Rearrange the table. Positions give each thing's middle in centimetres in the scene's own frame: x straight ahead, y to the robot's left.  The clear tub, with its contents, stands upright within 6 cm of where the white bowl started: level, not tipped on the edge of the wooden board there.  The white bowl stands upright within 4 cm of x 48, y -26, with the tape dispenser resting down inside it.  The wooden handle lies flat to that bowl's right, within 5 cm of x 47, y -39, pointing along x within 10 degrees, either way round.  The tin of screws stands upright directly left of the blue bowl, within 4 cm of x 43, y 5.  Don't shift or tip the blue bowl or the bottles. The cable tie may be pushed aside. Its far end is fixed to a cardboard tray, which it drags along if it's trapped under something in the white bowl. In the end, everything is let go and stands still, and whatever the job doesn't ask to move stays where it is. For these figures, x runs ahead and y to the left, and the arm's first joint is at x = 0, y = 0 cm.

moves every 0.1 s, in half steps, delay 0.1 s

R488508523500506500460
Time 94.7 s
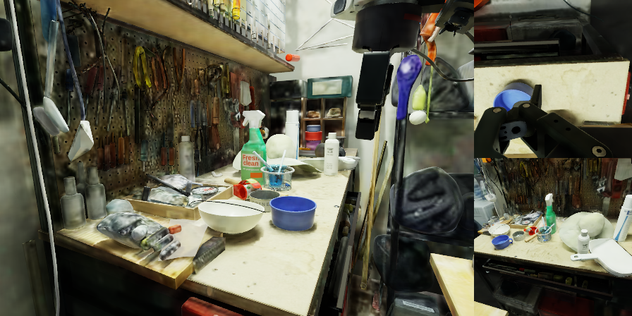C511 R548515343494599508448504415088e664432301

R474516545498510498460
R462526570498516498460
R453530588497520496460
R446528595497520496460
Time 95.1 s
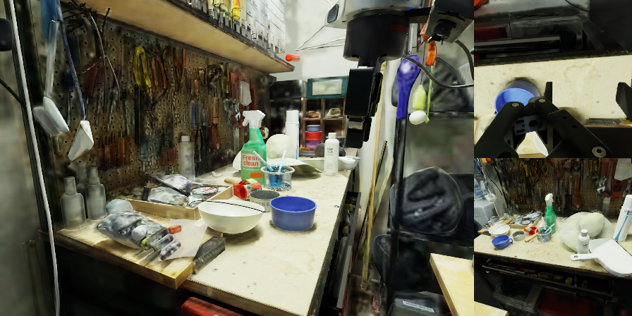C511 R545518347493599507445502417063e660430302

R455518577497516494469
R453518578497516494478
R450518582499516496487
R447520591499518496500
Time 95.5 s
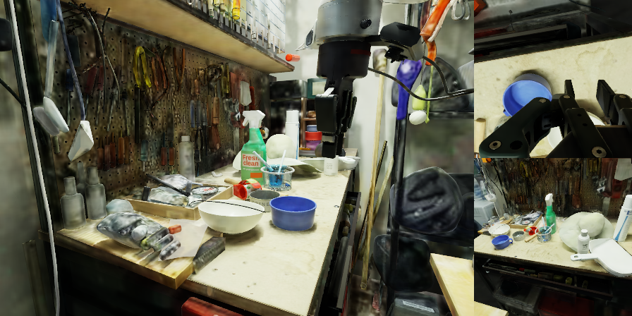C511 R539522357494600505438501421028e647424306

R457516577499516496500
R456520579499516496500
R452520584499518496500
R447522591501520496500
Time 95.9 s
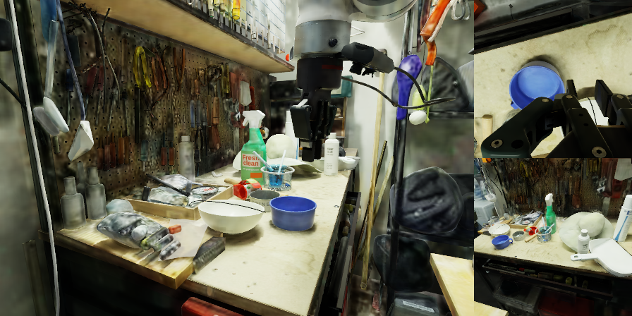C511 R534526367495600504432500426026e636420312

R455518577501516496500
R454522582499516496500
R452524584499516496500
R448524595499518496500
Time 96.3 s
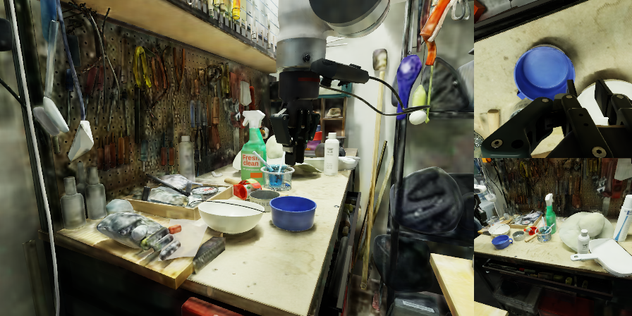C511 R528529377496600503427499432026e625419319

R456520581501516496500
R454524582499518496500
R452530584499520494500
R449532591499524494500
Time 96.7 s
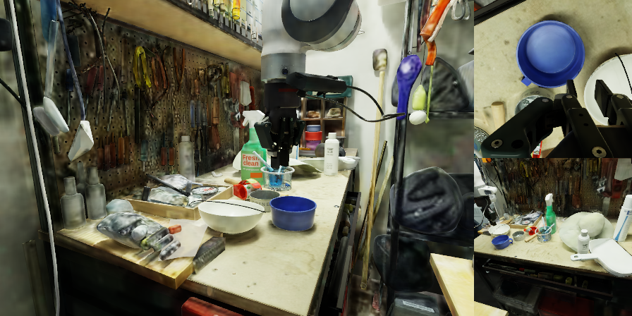C511 R522533387497600501422499438026e616419326

R459528577499520496500
R459536577499516496500
R460538572501512496500
R462538570502510498500
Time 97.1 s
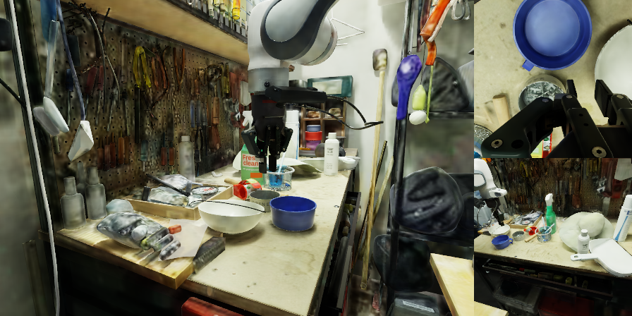C511 R517538396499600500416499445026e606422334

R465534565502508498500
R472528556502508498500
R476522547502508498500
R479518540502506498500
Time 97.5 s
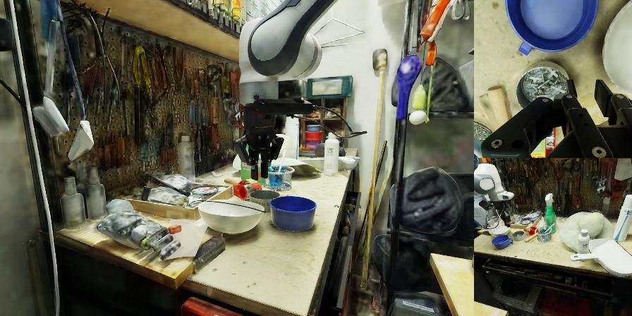C511 R513544403499600499415499448026e600425340

R482514536502506498500
R486512533502506498500
R487512531504506499500
R489512528
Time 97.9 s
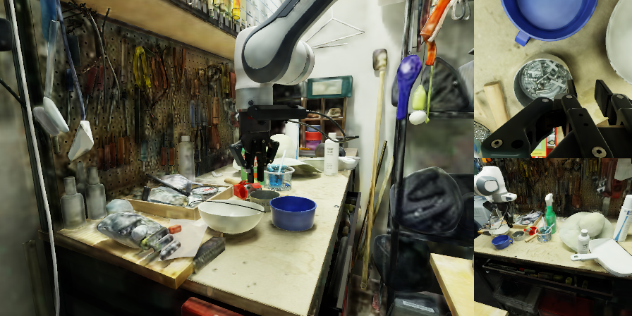C511 R511546406499600499414499450026e596427343

R489512528
R491510526502504498500
R494506523
R496502521
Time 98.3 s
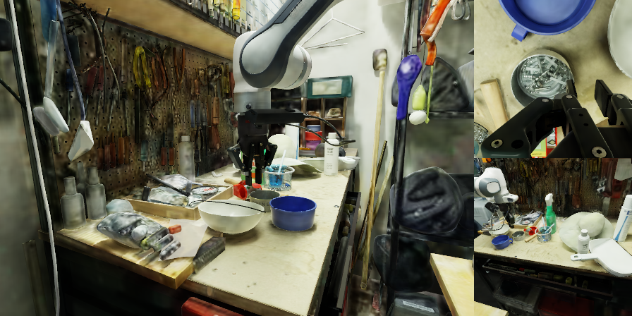C511 R510548407499600499413499451026e595428344

R497498519
R499496516
R499496514
R501496514
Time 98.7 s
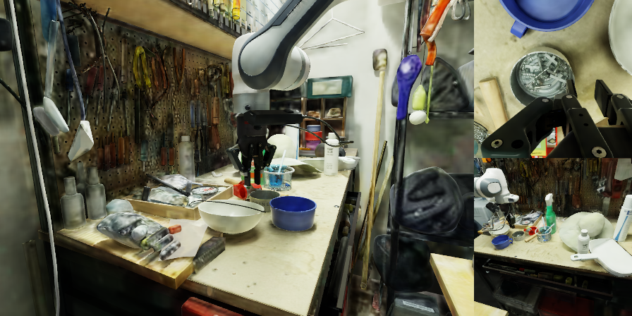C511 R509549408499600499413499451026e594428345

R501498514
R501498514
R501498514
R501498514
R501498514
R500498512
R501498508
R503498504
hold
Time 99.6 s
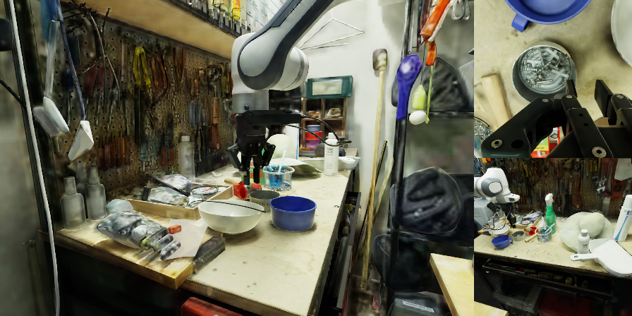C511 R509548410499600500412499452026e593429346

R504498497
R506498497
R504498497
hold
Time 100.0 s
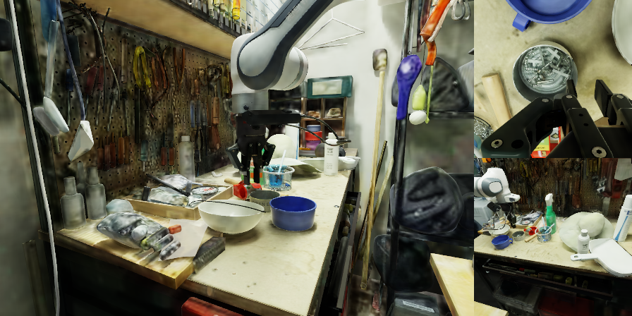C511 R509548410500600500412500452026e593429346

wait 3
R500522502
R501546506
R499566508
R498576511
R494570511
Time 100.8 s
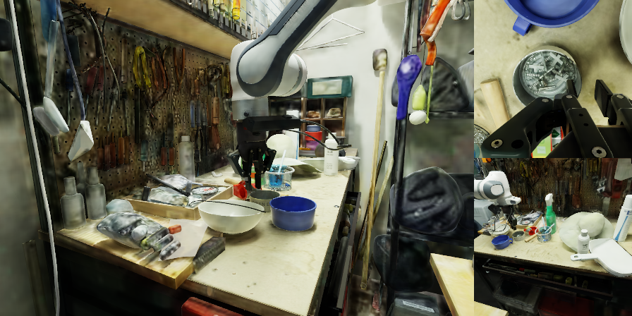C511 R510553410502600499412501452026e591430347

R493558507
R493544505
R495534505505500505500
R495522505505500505474
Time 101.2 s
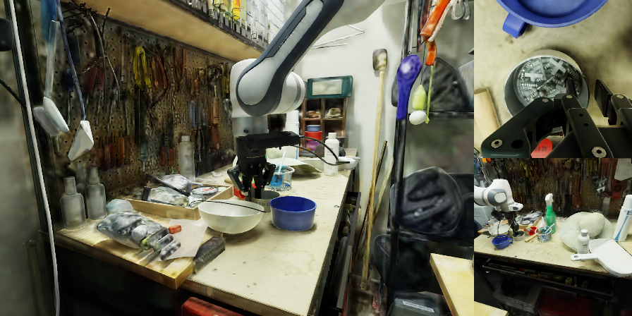C511 R510562411502600498412501452026e588433350

R497512505503500506474
R498506502503500504476
R498504502503500504486
R498502502503500504495
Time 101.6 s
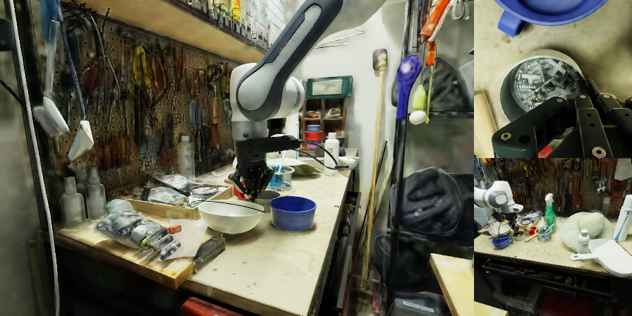C511 R510564411502600498412501452005e587434351

R498504500
R498504500
R498504500
R498504500
R498504500
R498504500
hold
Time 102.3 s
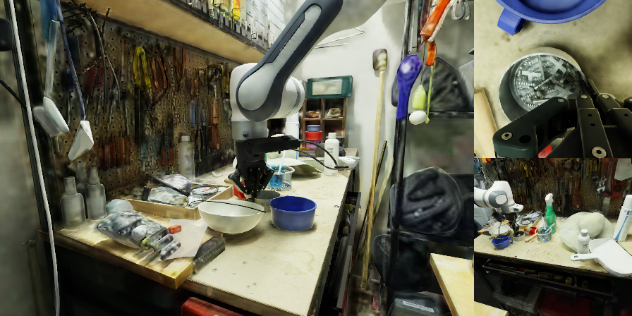C511 R509564411502600499412501452004e587434351

R501494484
R502486467
R505460462
R509434460
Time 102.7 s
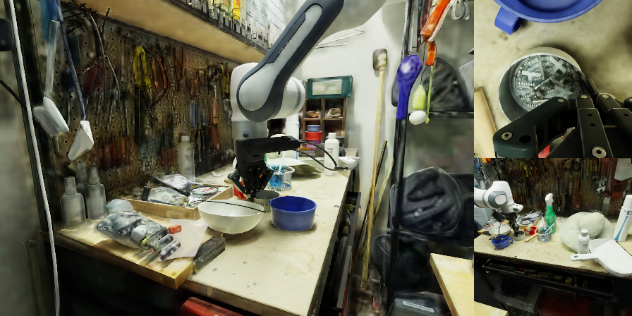C511 R509564411501600500412500452004e587434351

R511412470
R516396477
R521416480
R521442480
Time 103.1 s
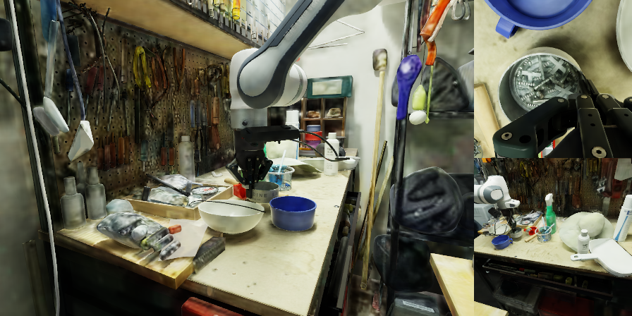C511 R508555409499600501412500452004e590431347

R519468480
R517482481
R515486483
R513484483
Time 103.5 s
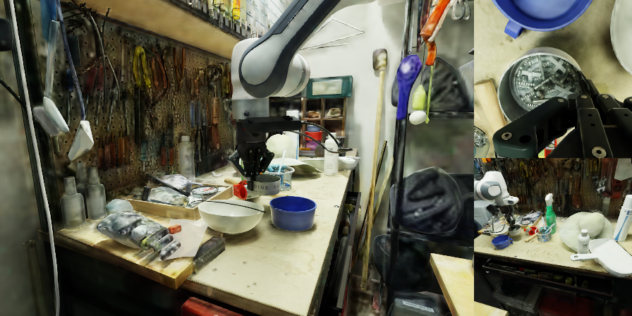C511 R509552408499600501412500452004e593429345

R512482486
R510482486
R508482486
R508484486
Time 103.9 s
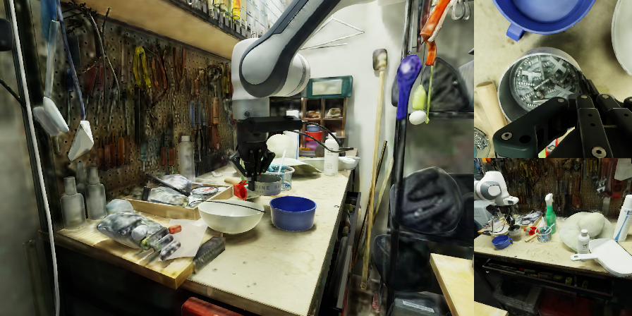C511 R509552408500600501412500452004e593429345

R508484486
R508484486
R508484486
R508484486
R506486489
R502490491
R501494494
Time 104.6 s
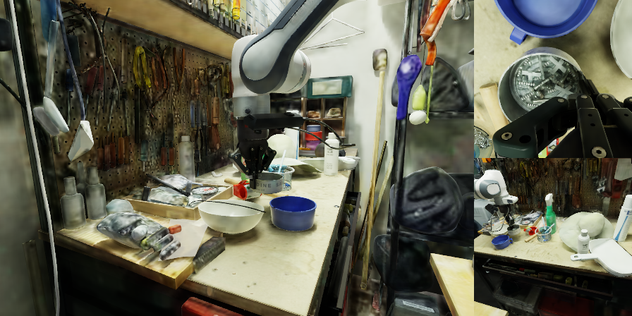C511 R510550407501600500412501452004e594428344

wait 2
R498504498
R498504498
R498504498
R496504501
R496502501
R496502501
R502488477500492502497
R510474455500482502497
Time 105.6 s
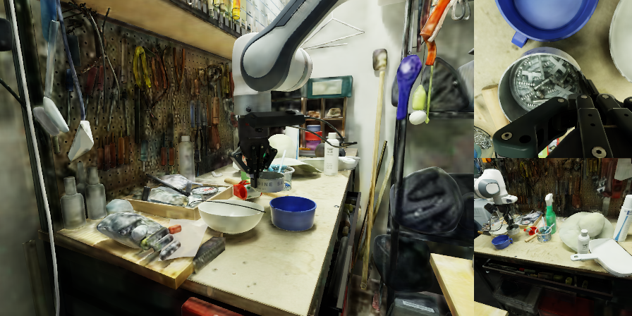C511 R511549406501600500412501452004e595427343

R516468430500474502497
R521462415500470502497
R524464410500470502497
R524472406500468502497
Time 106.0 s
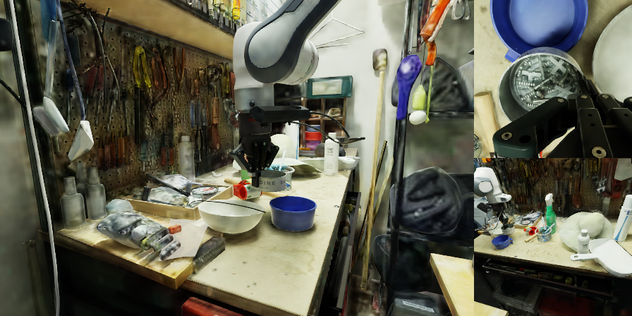C511 R511546396501600500418500443004e599425339

R524482406500466500497
R521488405500464500497
R514494434498472502497
R511494437498474502497
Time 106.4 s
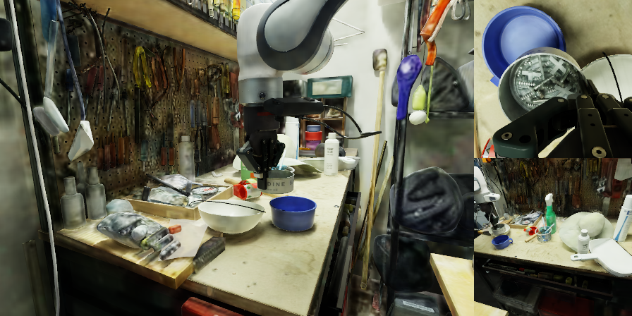C511 R514544381502600500427501431004e605422332

R508494433499474504497
R506496420499472504497
R504496432499476504497
R501496429499474506497
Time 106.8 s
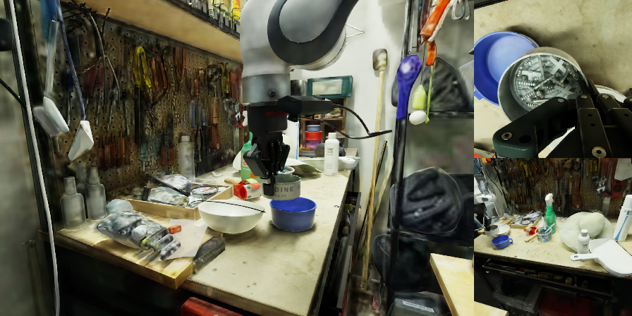C511 R516544370503600500436502423004e609420328

R501496427499472506497
R501498416499468508497
R497498438499476508497
R497516442501480508497
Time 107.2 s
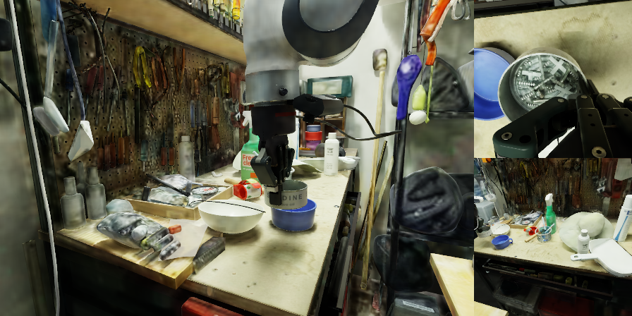C511 R518544358504600500446502416004e612420324

R496534446499482508497
R494536454499484508497
R491552471499488506497
R486560488499492506497
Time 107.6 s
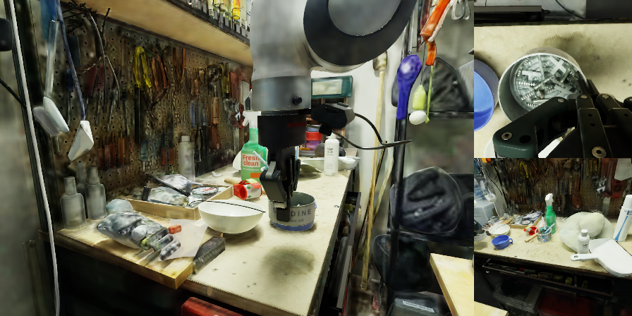C511 R519548350503600500452502412004e614419322

R482564499499496506497
R480556504499496506497
R479550506499496504497
R477542508
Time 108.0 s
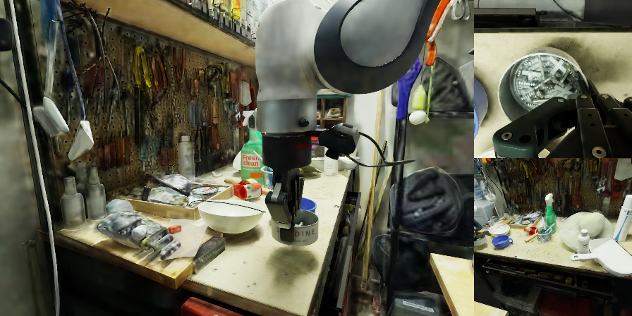C511 R520556348502600500453501411004e610420324

R477534510
R478530512503496506497
R478528512503496506497
R480526514503496506497
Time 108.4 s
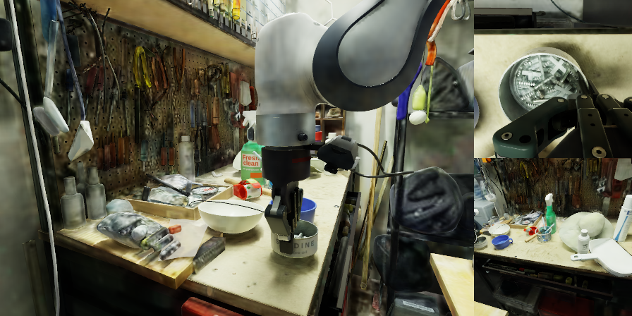C511 R520560347502600499454500411004e607421325

R482522513
R482524513
R482524513
R482522515
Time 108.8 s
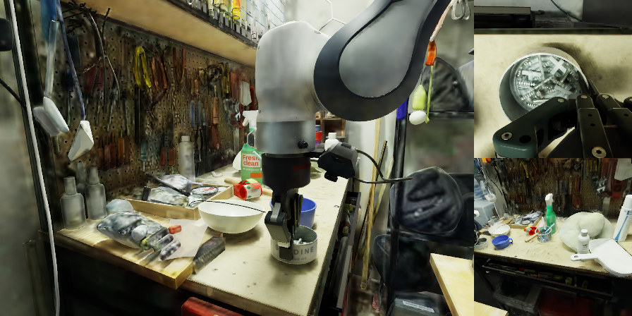C511 R520563347502600498454499411004e605421326

R482518515
R482512515
R482512515503498504519
R482512515503498504519
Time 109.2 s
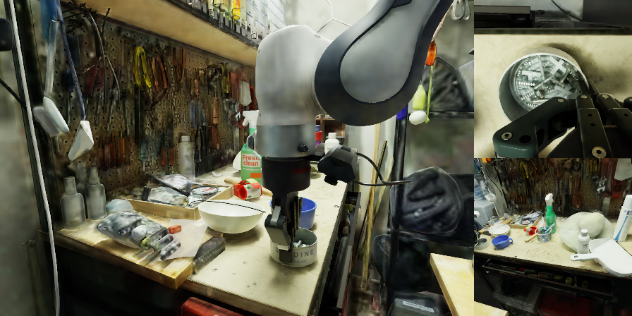C511 R519564347501600499454499411004e604421327

R482512515503498504517
R482512515503498504508
R482512515
R484510513
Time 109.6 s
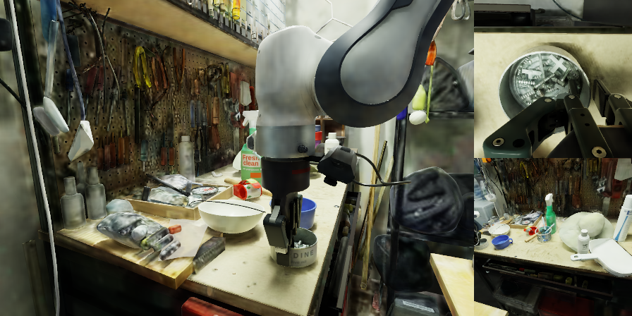C511 R519564347501600499455500411022e604422327

R487508508
R489502506
R491500504
R492500503
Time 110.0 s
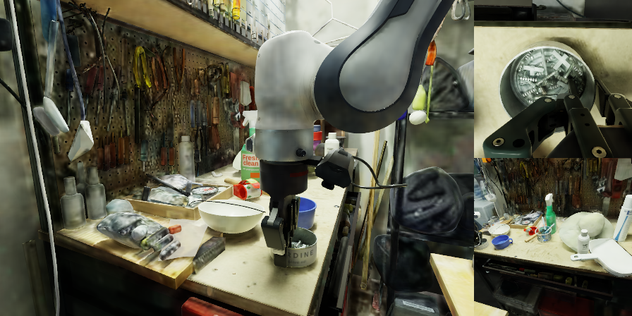C511 R518565348500600500455500411022e602422328

R492500503
R492500503
R492500503
R492500503
R494500503
R496500501
R498500500
hold
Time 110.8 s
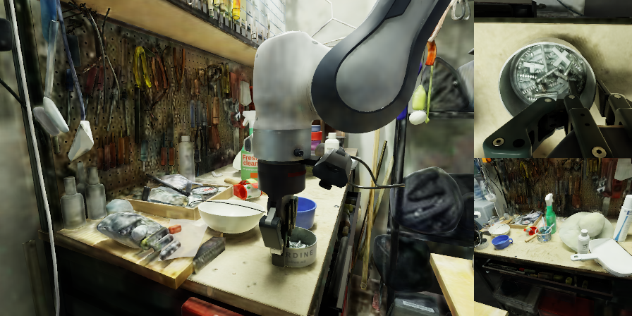C511 R517565349500600500455500411022e602422328

hold
R500474500
R500448500
R497410519496500501514
R501378536491500504514
R496370568481500508512
R494378591474498513500
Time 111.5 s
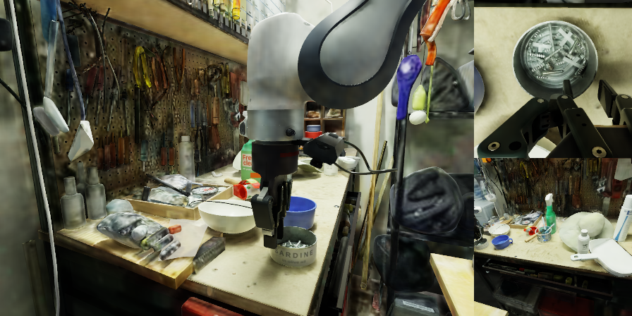C511 R515556353498600499454498411035e606421327

R493410593472498513500
R489442585470496514500
R485464572470494514500
R483482540475494509500
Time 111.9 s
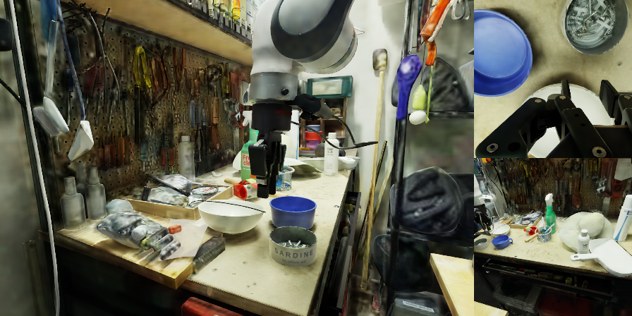C511 R514543371491599489453486413037e610420328

R477492541475494509500
R472496546474494511500
R468496561470494514500
R474494547474494513500
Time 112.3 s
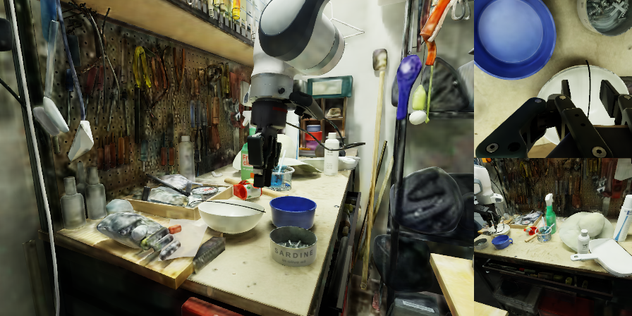C511 R513542381488597480455477414037e607422333

R472500550476494513500
R469504544476494513500
R467504541478494512500
R468504536478496512500
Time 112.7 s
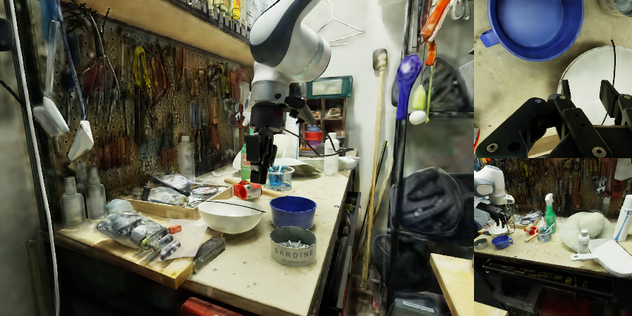C511 R511543392484595472456468416037e601424340

R470502526482496511500
R472502515484496511500
R473500507485494509500
R476498502485494509500
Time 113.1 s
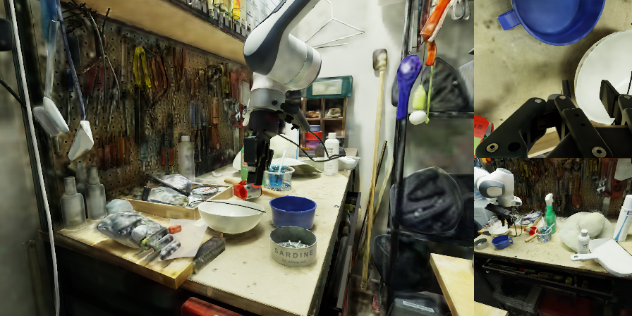C511 R510546399482593468457463418037e597427345

R476496500487496508500
R478496500488496510500
R479494498488496510500
R479494498488496510500
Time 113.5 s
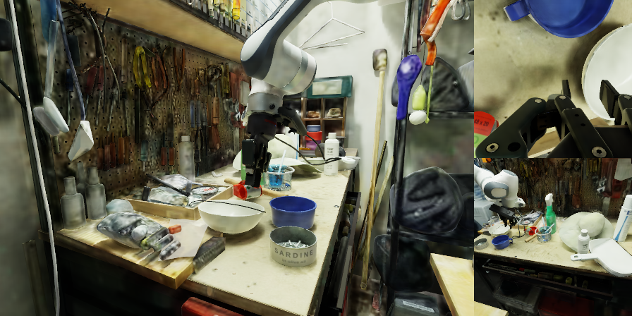C511 R509548401481592466457461419037e594429348

R480492493489496508500
R482490489489496508500
R481486485491496508500
R483484483491496508500
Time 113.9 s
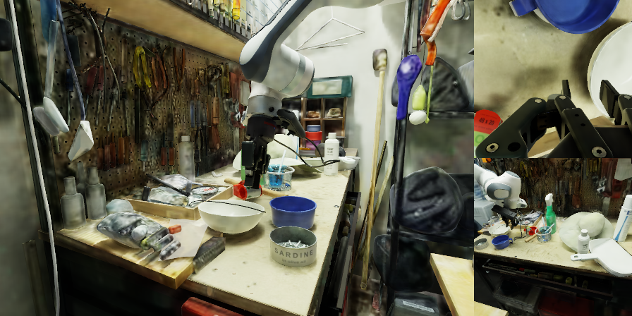C511 R508549403481591464457459419037e593430350

R485484482492496510500
R485484482491496508500
R485484482491496508500
R485484482491496508500
R487484482491496508500
R487484482491496508500
R487484482491496508500
R487484482491496508500
R487484482491496508500
R487486486493498507500
